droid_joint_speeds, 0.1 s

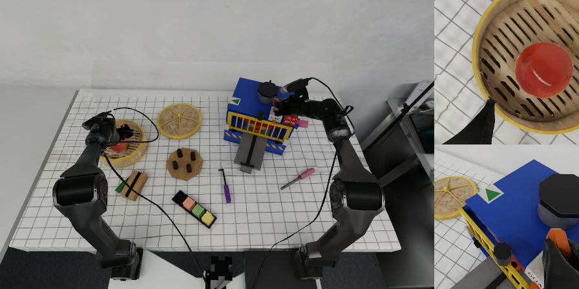R joints -3 100 -89 44 44 -55, 494 -220 279, 69 43 -58, 52 -85 -2, 9. L joints 10 101 -76 14 47 -38, 410 410 132, 32 25 -91, 64 -77 1, 98. Camera -104 22 910, 55 -2 -84, 0 -100 2

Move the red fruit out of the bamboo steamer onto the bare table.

[0.01, 0.00, -0.01, -0.02, 0.00, 0.02, 1.00, 0.03, -0.02, 0.02, -0.03, 0.02, 0.07, 0.01]
